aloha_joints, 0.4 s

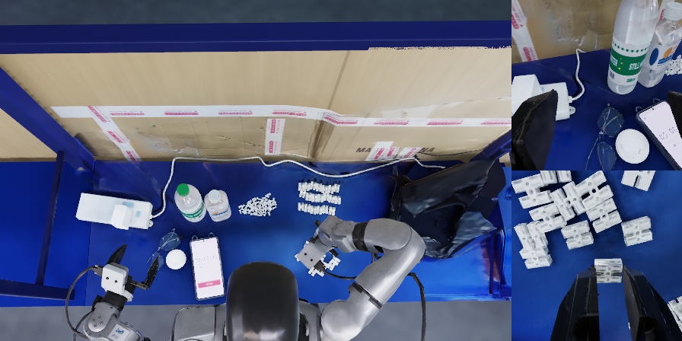R joints -103 -62 129 -28 12 19 34, 206 -157 23, 0 0 -100, 70 71 0, 18. L joints 18 20 76 -38 -21 46 -79, 158 295 160, 90 -31 -29, -32 -95 3, 80. Camera 21 23 1112, 34 0 -94, 0 -100 0
[0.318, 0.350, 1.335, -0.671, -0.369, 0.805, -1.380, 1.00, -1.801, -1.088, 2.243, -0.491, 0.211, 0.329, 0.597, 0.22]

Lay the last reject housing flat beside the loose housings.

[0.318, 0.350, 1.335, -0.671, -0.369, 0.805, -1.380, 1.00, -1.793, -1.087, 2.252, -0.494, 0.207, 0.331, 0.595, 0.18]
